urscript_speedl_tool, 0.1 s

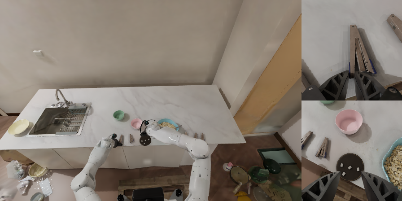R -50 1050 649, -23 86 46, 89 0 46, 31. L -324 1235 650, 14 85 50, 97 -1 -26, 7. Camera 1250, -1 72 69, 100 2 0

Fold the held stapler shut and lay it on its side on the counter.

speedl(in_tool([0.000, 0.000, 0.000, 0.00, 0.00, 0.00]), a=5) # right
rq_move(151) # right
speedl(in_tool([0.000, 0.003, -0.004, 0.00, 0.00, 0.00]), a=5) # left
rq_move(255) # left
